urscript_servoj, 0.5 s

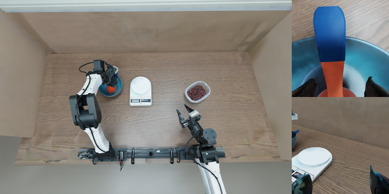R joints 8 5 2 0 -21 -7, 227 -162 214, 88 48 -5, 48 -87 10, 49. L joints 6 122 88 -37 14 28, 477 256 71, 35 -21 -91, -43 -90 4, 45. Camera 38 26 912, 35 1 -94, -2 -100 -1
servoj([0.1432, 0.0943, 0.0349, 0.0072, -0.3613, -0.1194]) # right
rq_move(118) # right
servoj([0.0969, 2.1263, 1.5382, -0.6459, 0.2490, 0.4898]) # left
rq_move(130) # left

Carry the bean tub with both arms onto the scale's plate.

servoj([-0.4168, 0.8873, 0.4515, -0.2014, -0.8911, -0.5646]) # right
rq_move(129) # right
servoj([-0.1198, 1.8553, 1.4959, -0.7461, 0.1184, 0.1341]) # left
rq_move(129) # left
